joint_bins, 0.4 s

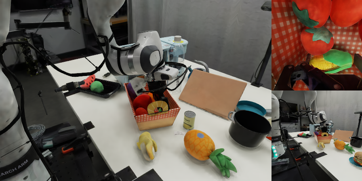R joints 10 21 -8 -135 -26 159 50, 526 7 24, 9 -20 -98, 38 91 -15, 88. Camera 104 -456 497, 46 74 -50, 84 -55 -4

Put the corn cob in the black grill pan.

129 128 127 128 129 128 127 243
